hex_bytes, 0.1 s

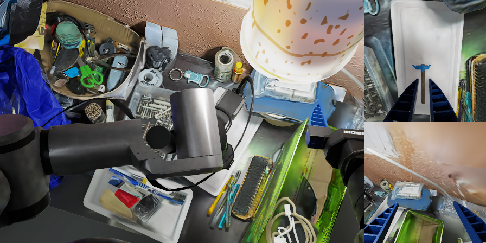R 270 642 241, 10 57 81, 99 0 -12, 102. L 53 871 250, 12 97 20, 86 0 -52, 19. Camera 902, 0 94 34, 100 0 0

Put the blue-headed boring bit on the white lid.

8008008008008008000007FF7FE735800800800CE6
